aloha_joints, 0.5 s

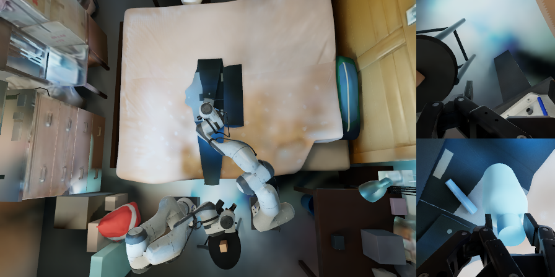R joints 24 41 12 -70 -9 122 5, 679 116 225, 17 11 -98, -53 85 0, 41. L joints -59 -38 -31 -161 -26 127 57, -3 -40 213, -3 -5 -100, 82 -57 0, 87. Camera 264 -26 1721, 16 8 -98, 0 -100 -8
[-1.037, -0.668, -0.548, -2.817, -0.460, 2.210, 0.987, 1.00, 0.417, 0.717, 0.206, -1.223, -0.159, 2.125, 0.085, 0.46]

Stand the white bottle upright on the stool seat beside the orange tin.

[-1.034, -0.668, -0.546, -2.815, -0.455, 2.207, 0.990, 0.99, 0.404, 0.672, 0.210, -1.294, -0.154, 2.151, 0.081, 0.25]
